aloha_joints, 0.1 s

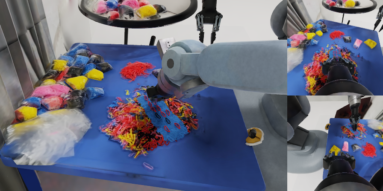R joints -20 15 -55 115 23 -11 -32, 246 -150 85, 0 57 -82, 100 0 0, 29. L joints 22 -39 44 -93 -34 27 23, 421 91 25, 21 -54 -82, -93 -37 1, 15. Camera 420 707 558, 4 -77 -64, -100 -6 1
[0.389, -0.681, 0.766, -1.626, -0.596, 0.467, 0.398, 0.14, -0.354, 0.256, -0.961, 2.005, 0.396, -0.197, -0.559, 0.28]

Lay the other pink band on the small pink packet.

[0.390, -0.686, 0.770, -1.619, -0.591, 0.465, 0.395, 0.15, -0.354, 0.256, -0.961, 2.005, 0.396, -0.197, -0.559, 0.29]
